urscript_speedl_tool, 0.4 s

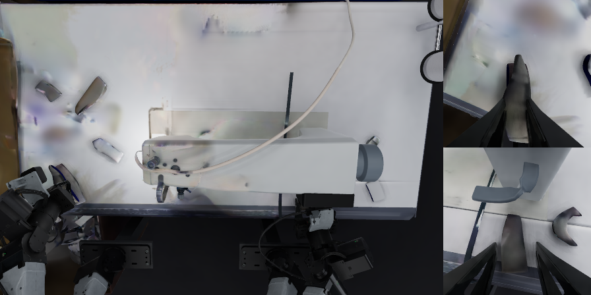R 220 837 -312, -12 78 62, 99 2 16, 58. L -443 812 -265, -13 96 26, 89 0 46, 30. Camera 857, -2 98 -19, 100 2 0

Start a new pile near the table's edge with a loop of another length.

speedl(in_tool([-0.003, -0.001, 0.004, 0.02, -0.02, 0.01]), a=5) # right
rq_move(126) # right
speedl(in_tool([0.000, -0.001, 0.002, 0.01, 0.00, 0.00]), a=5) # left
rq_move(184) # left
